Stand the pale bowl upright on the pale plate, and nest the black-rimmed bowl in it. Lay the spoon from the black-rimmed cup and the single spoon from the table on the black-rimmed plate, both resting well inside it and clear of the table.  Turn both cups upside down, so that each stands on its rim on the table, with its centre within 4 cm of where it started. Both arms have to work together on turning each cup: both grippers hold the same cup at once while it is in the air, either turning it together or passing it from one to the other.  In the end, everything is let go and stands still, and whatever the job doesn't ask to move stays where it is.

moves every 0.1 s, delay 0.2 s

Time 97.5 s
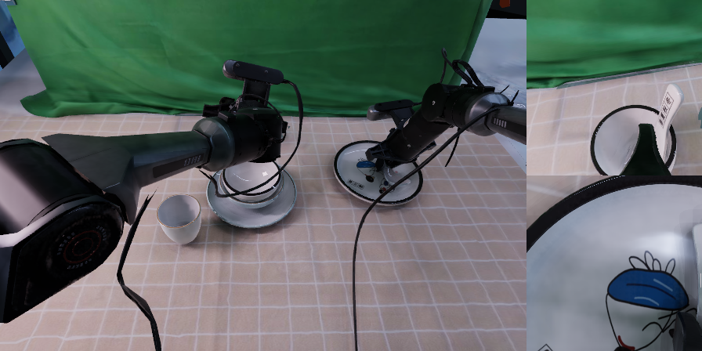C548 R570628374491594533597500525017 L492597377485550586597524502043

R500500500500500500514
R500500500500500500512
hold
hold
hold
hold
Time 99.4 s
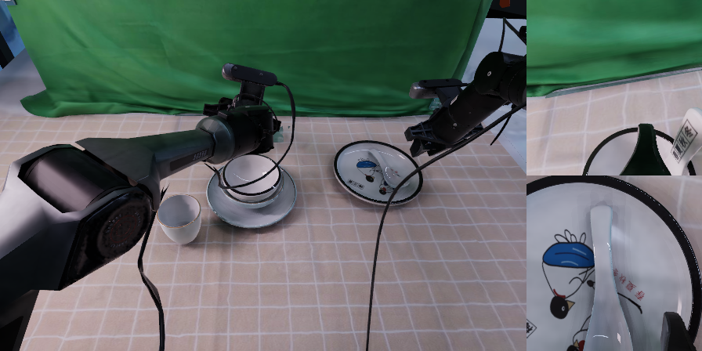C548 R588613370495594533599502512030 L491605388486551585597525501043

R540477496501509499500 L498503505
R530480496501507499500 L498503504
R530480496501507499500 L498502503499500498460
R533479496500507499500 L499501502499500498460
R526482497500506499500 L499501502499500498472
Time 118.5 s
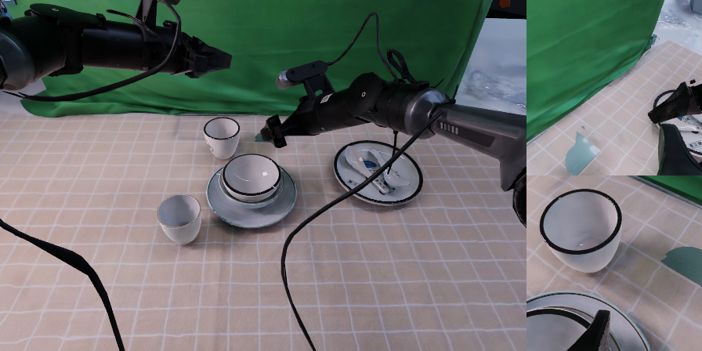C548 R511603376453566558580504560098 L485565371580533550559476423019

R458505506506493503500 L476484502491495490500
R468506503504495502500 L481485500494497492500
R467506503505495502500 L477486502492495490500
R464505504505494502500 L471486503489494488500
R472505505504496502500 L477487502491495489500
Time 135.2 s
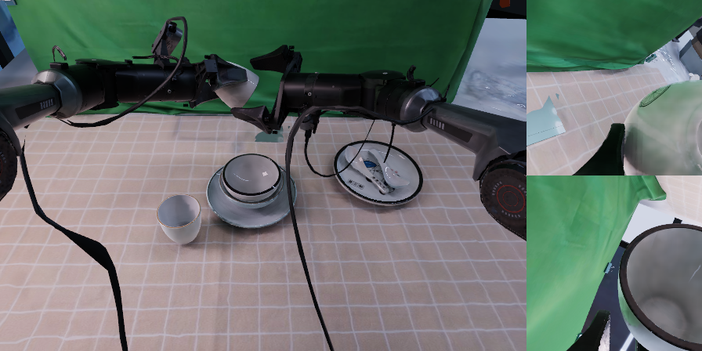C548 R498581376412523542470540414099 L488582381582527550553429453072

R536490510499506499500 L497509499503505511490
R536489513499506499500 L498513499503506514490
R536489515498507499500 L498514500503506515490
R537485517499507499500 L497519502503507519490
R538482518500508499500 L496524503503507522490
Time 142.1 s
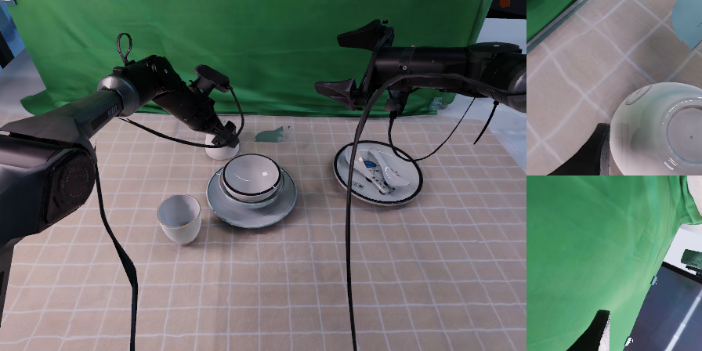C548 R534571378420528554460541418099 L481616387542582540571498429087

R524493478502496496500 L488481487
R524493478502496496500 L489485481497497502511
R527493476501496495500 L488488473495495503511
R533493472501496495500 L487488466495493504506
R532493474501496495500 L487488463495492505500
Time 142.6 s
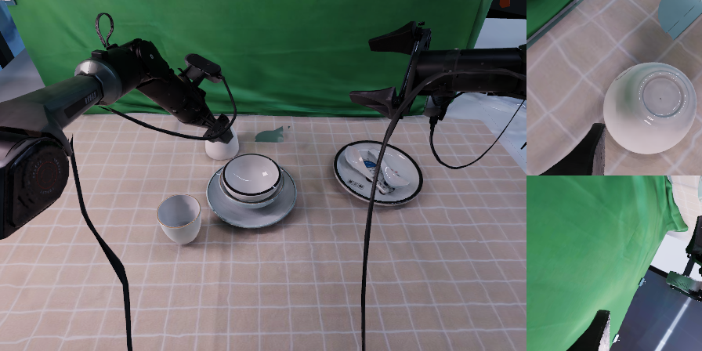C548 R546569370420532551464544417099 L477609379539584538572497431097

R527493476501496495500 L490489460495491505500
R523494478501496496500 L492491457495491505500
R515495482501497497500 L494493469496493504500
R507496488501497498500 L494494469496493504500
R501496493 L493494465496493505500
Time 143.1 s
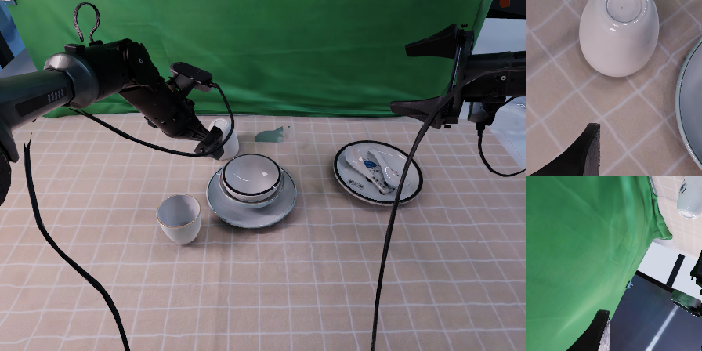C548 R557568362421536550469546417099 L473606365531589534579496439097

R499496495 L492494458495492505500
R499496495 L493494469496494504500
R499495496 L493494469496493504500
R499495496 L492495464495492505500
R499496496 L492496458494492505500
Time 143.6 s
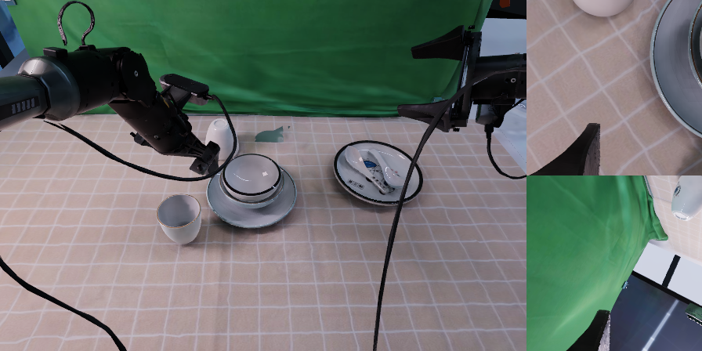C548 R559568361421537549470546417099 L471604350523592531585496448097

R499496496 L492496465494494505500
R499495496 L492497471495495504500
R499495496 L493497475496495504500
R499496496 L493498477496496504500
R499496496 L494498480497496503500
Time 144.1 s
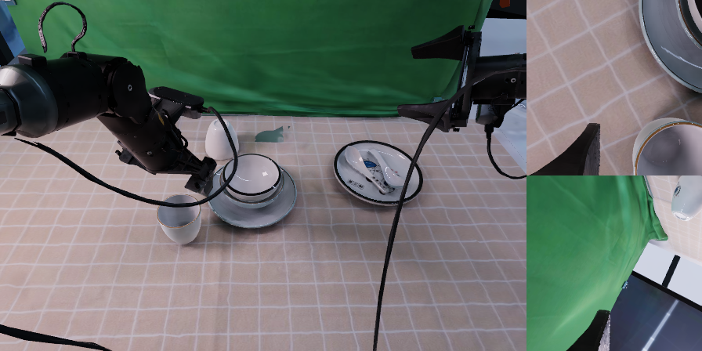C548 R559568361421537549470546417099 L469602337516595527590497456097

R499495496 L494498483497497503500
R499495496 L495498486498498503500
R499496496 L495498489498498503500
R499496496 L495498489498498502500
R499496496 L495498489498498502500
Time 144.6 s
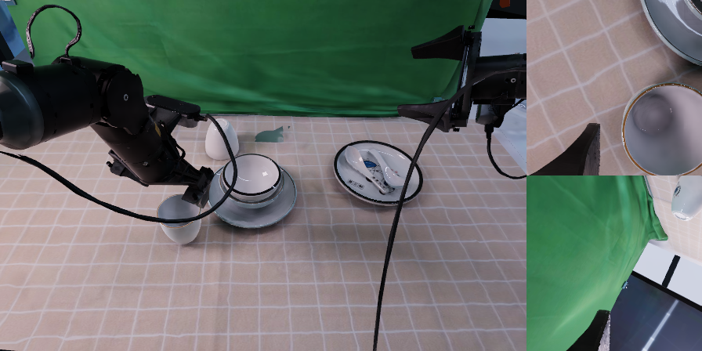C548 R559568361421537549470546417099 L469602332513596525592498460097

R499495496 L495499488498499502500
R499495496 L496499490498499502500
R500496496 L496499493
R500496497 L496499496
R500496497 L496499497
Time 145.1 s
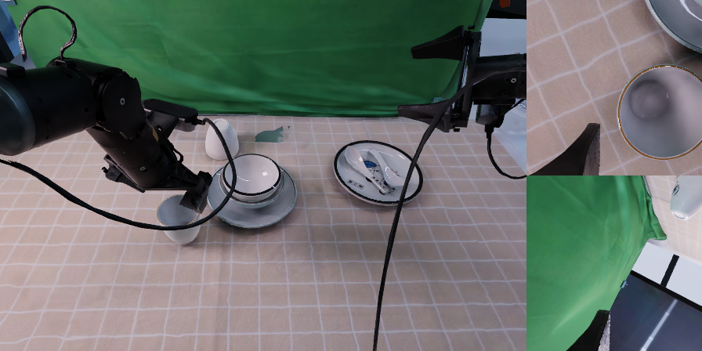C548 R558568361421537548470546416099 L468601329512596523593497462097

R499496497 L497499497
R500496497 L497499497
R500496498 L497499497
R500497498 L496499497
R499497498 L496499497
R499496498 L497499498
R500496498 L497500498
R500497498 L498500498
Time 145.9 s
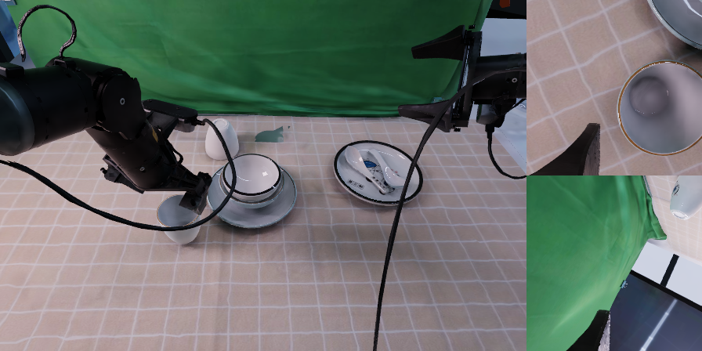C548 R558568361420537548471546416099 L468601328512597523593498462097

R499497498 L498500498
R499497498 L498499498
R499496498 L498499498
R500497498 L498500499
R500497498 L498500499
R499496498 L497499499
R499496498 L497499499
R500497498 L497500499
R500496498 L498500499
R499497498 L498499499
R499497498 L498499499
R500497498 L497499499
R500496498 L497500499
R499496498 L498500499
R494501496500498500500 L498503499500503502500
R488505495500497500500 L498506500500505502500
R477514492501494500500 L498513501500508501500
R468520490501492500500 L499518504501509501500
R469518492501492500500 L499519505500508501500
R468519493501492501500 L500524506500506500500
R467523493500492501500 L501528506500505500500
R476520496500495501500 L501523505
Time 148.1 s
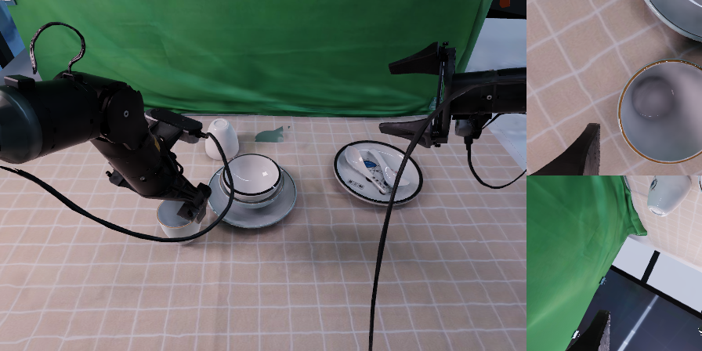C548 R549574357417537541479548415099 L468606329512597522588500452097

R486512499 L501523505
R494505501 L501523506
R497502502 L501522505
R498502501 L501520505
R498502501 L500514503
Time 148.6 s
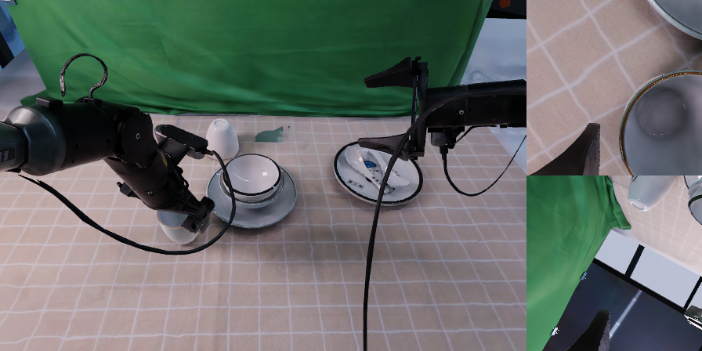C548 R543579355415537537484548414099 L469614330513597522586500450097

R498502501 L499511503
R498502501 L499507502499499499460
R498502501 L499505501499499499460
R498502501 L499504501499500500460
R499502501 L499504501499500500460
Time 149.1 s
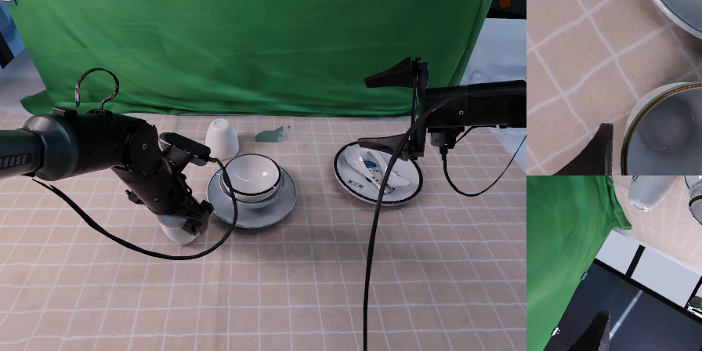C548 R543579355415537537483548414099 L469618331513597522586500450077

L499504501499500500460
L498504501499500500460
L498500501
L499495500
L499484501
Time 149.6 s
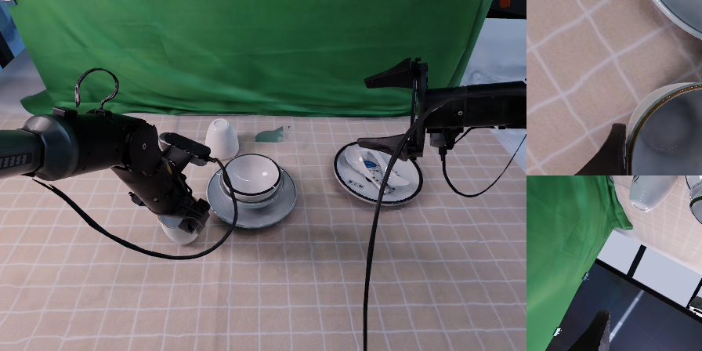C548 R543579355415536537483548414099 L469618331513597522586500450071

L499473502
L503463509500499495490
L506458516501498492490
L512461524500497487490
L517465528499497483490
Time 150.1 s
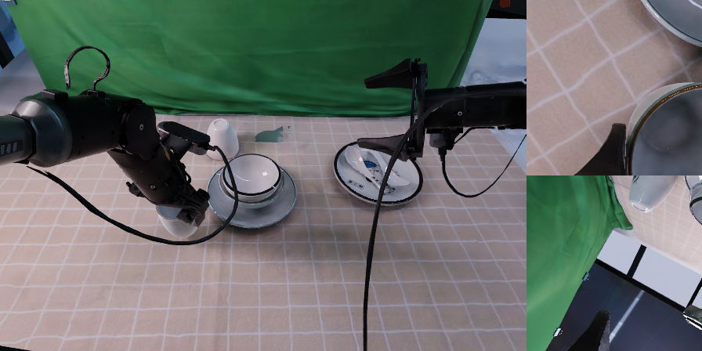C548 R543579356415536537483547414099 L470610332516597520587496450071

L515476524498498485490
L517481524497498484490
L521480525497498482490
L518483522498498484490
L521481523498497482490
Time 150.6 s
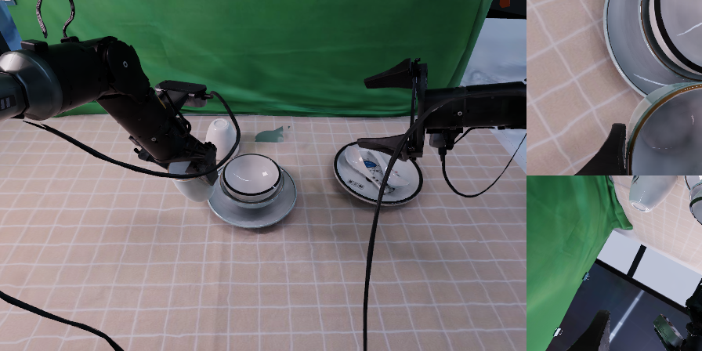C548 R543579355415536537483547414099 L477599343535592519586477455071

L525479524497497480490
L520483519498498484490
L524482518498498482490
L528480519498497479490
L522484516498498483490
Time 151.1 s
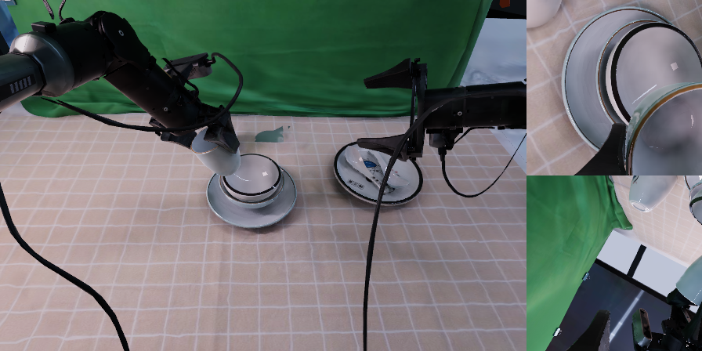C548 R543579355415536537483547414099 L485594351552583519581458459071

L525483515498498482490
L529481515498497480490
L536479516498497476490
L541478515498496474490
L544479513498496473490
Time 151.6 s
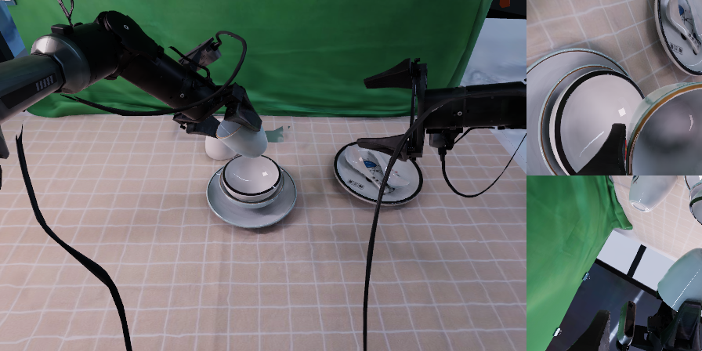C548 R543579355415536537483547414099 L495589357570569518570438465071

L545480511499496474490
L533484507500497481490
L528487505500497484490
L525489503500497485490
L525491502499497486490
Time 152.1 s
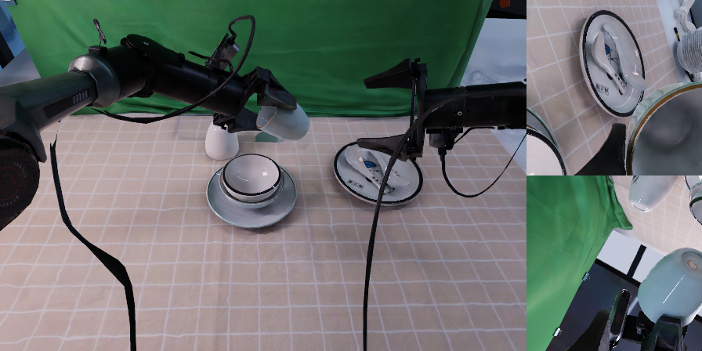C548 R543579355415536537483547414099 L511584360587544521549417472071

L523492501499498487490
L519492501500499490490
L515493500500499491490
L512493501500499492490
L511494501500499493490
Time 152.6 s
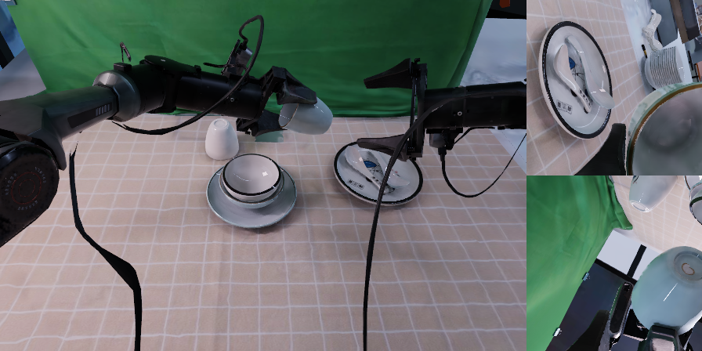C548 R543579355415536537483547414099 L520583361592532523538411475071

L511494500501499494490
L511494500501499494490
L509494500501499494490
L506495500500500495490
L503495500500500497490
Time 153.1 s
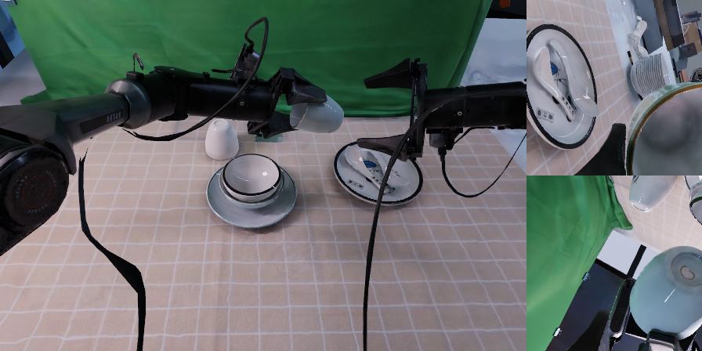C548 R543579355415536537483547414099 L524582361593526525532408476071

L502495500
L502495500
L502495500
L502495500
L501495500
L501495500
L501495500
L501495500
L501495500
L501495500
L501495500
L501496500
L501497500
L501497500
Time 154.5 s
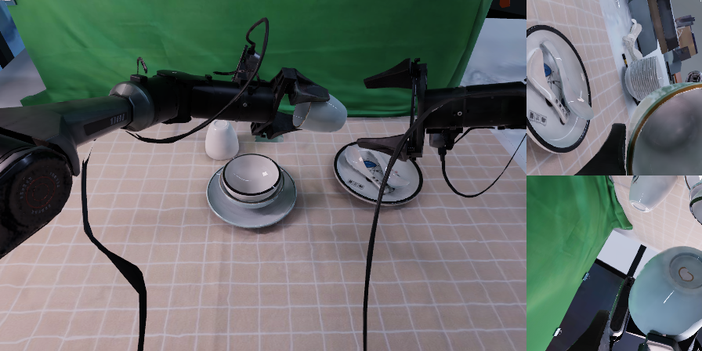C548 R543579355415536537483547414099 L524582361594525525530408477071

L501497499
L501498499
L501498499
L501498499
L501498499
L501498499
L501498499
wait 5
R496501501
R492502503
R483505506
R477506509
R482504508
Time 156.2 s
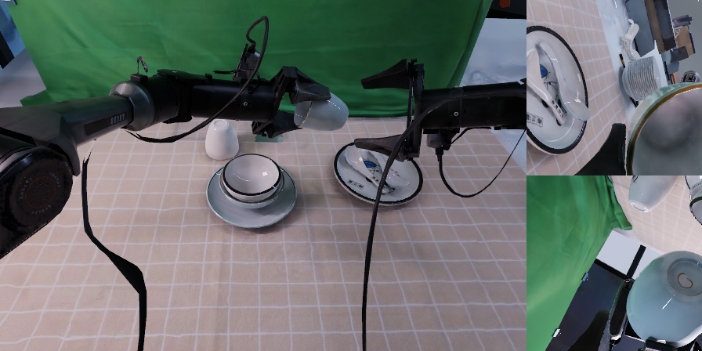C548 R541580356415537537483547413099 L524581361594524525530408476071

R483501508
R484500507501500501500
R484500507
R487499506
R489499505
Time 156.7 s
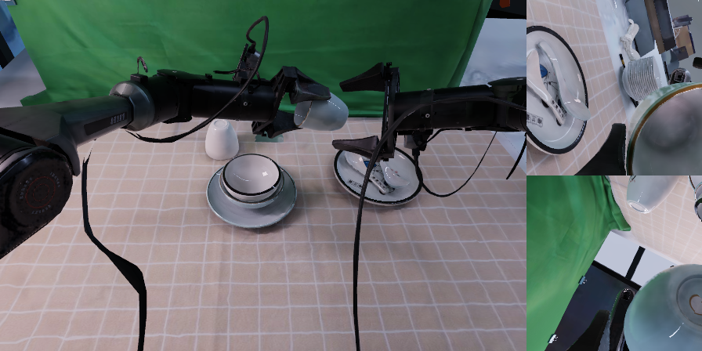C548 R534583358414537536483547413099 L524581361594524525530408476071

R492498505
R492498505
R492498505
R494498504
R494498504
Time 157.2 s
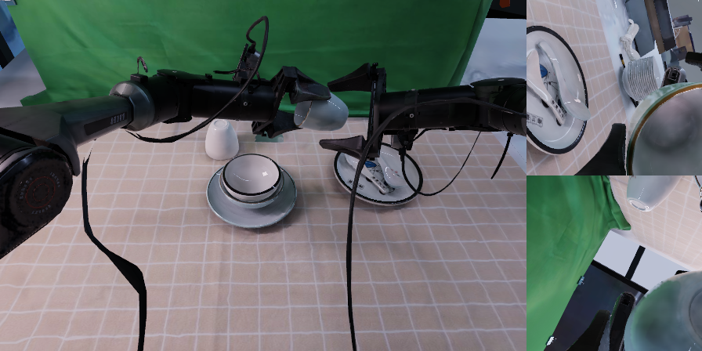C548 R529584360414537536483547413099 L524581361594524525530408476071

R493498504
R495497503500500500460
R497497502500500500460
R499497502501500500460
R499498500501499500460
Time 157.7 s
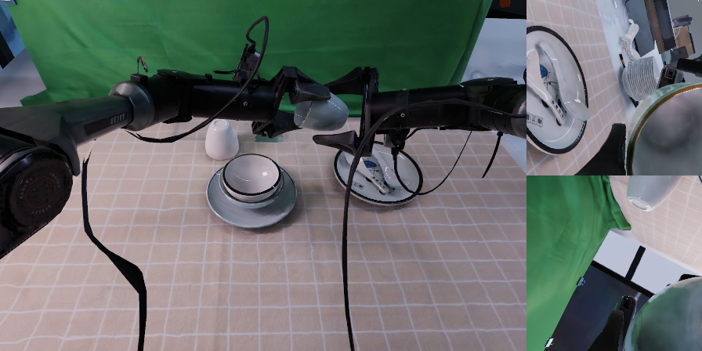C548 R527584361414536537482547413066 L524581361594524524530408476071

R499498500501499500460
R499498500500499500460
hold
hold
hold
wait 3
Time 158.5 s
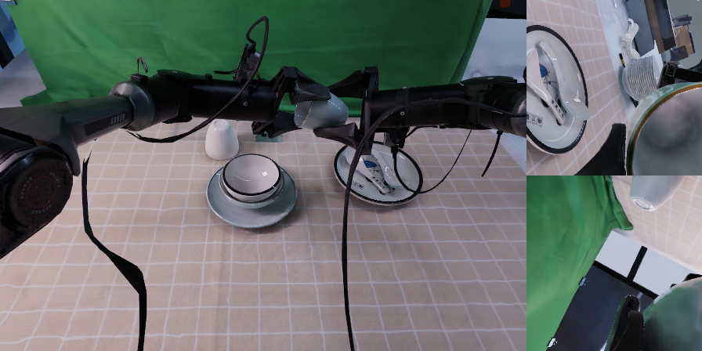C548 R527584361414536537483547413066 L524581361594524525530408476071

hold
hold
hold
L500500500500500500529
L500501500500500500529
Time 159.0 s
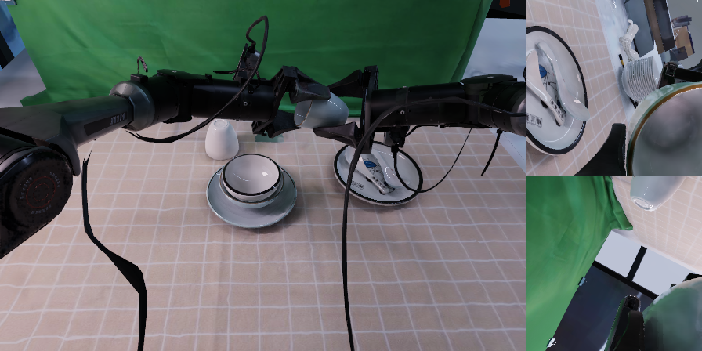C548 R527584361414537537483547413066 L524581361594524525530408476071

L500501500500500500524
L500501500500500500505
hold
L500502500
L499502499
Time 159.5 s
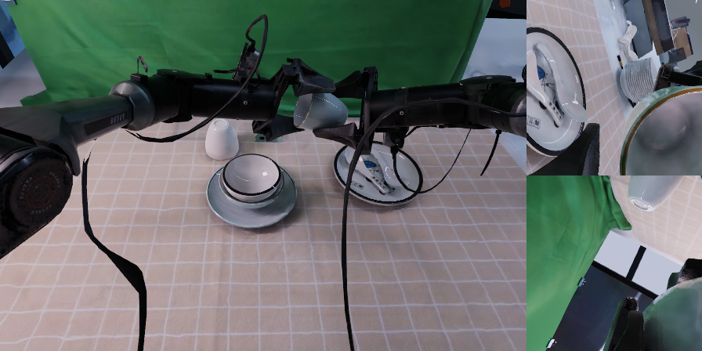C548 R527584361414537536483546413066 L524581361594523525529407476097

R502499500 L495502498
R503500500 L490501498
R506500501 L477499495500500502500
R508501501 L466497494
R506499500503499497490 L455499496500497506500
R504498500504499495490 L451503497500496510500
R503497500504499494490 L458506497500497510500
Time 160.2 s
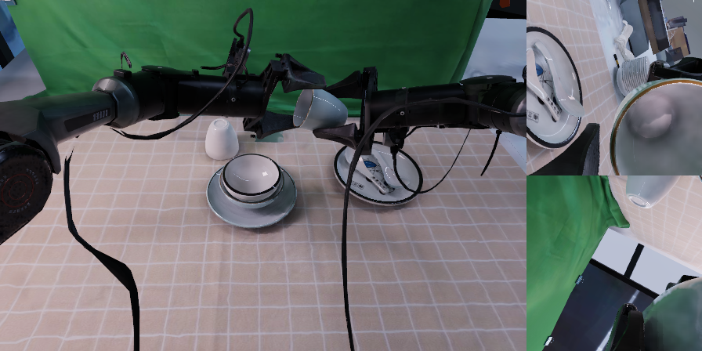C548 R527584360414536535484546413066 L519578360594522525529407476097

R497495498506498491490 L459510497499495513500
R492492496508497489490 L457512498498494515500
R489491495509497488490 L456513499498493516500
R486492494509497487490 L453514501498491517500
R485494494509497486490 L449515503499490518500
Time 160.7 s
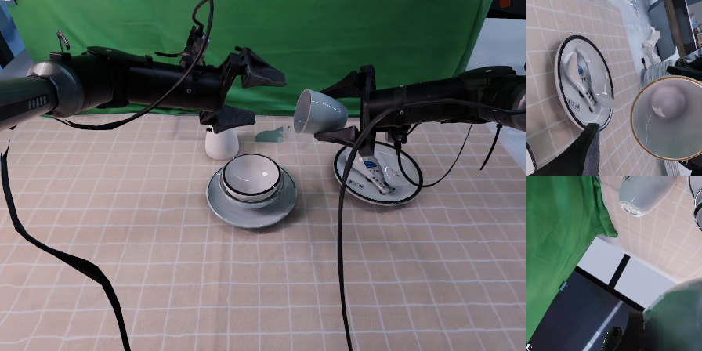C548 R525584359417545533495553415066 L501577358588536531544414476097

R486495495509497486490 L451515503499490518500
R486496495510497485490 L450514503499490518500
R486497496511497485490 L449514503499490518500
R487497496511497486490 L450514503499490517500
R487498497511498486490 L449514503499489517500
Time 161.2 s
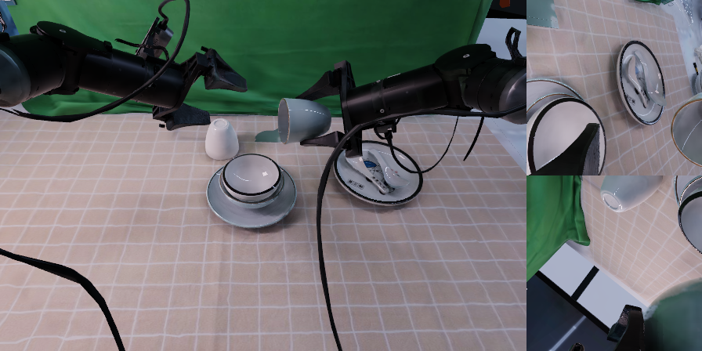C548 R517584354423557530514560421066 L484578358575553539563425480097

R487498497511497486490 L448513502499489518500
R487497498511497487490 L449513502499489518500
R486497498512497486490 L448512503499489518500
R486497498512497486490 L447512503499489518500
R487497499512498487490 L448511503500489517500
